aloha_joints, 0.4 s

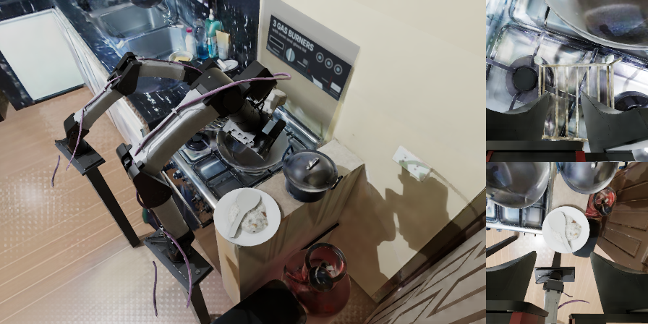R joints -12 84 111 -87 -4 -10, 273 -359 322, 51 -3 -86, -2 -100 2, 87. L joints -18 149 125 -33 39 52, 546 47 16, 22 -73 -65, -97 -20 -11, 52. Camera -155 -727 926, 47 44 -77, 69 -73 0
[-0.308, 2.604, 2.189, -0.576, 0.676, 0.902, 0.60, -0.205, 1.471, 1.945, -1.514, -0.078, -0.169, 1.00]

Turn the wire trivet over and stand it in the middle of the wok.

[-0.320, 2.620, 2.188, -0.569, 0.736, 0.870, 0.61, -0.205, 1.471, 1.945, -1.514, -0.078, -0.169, 1.00]
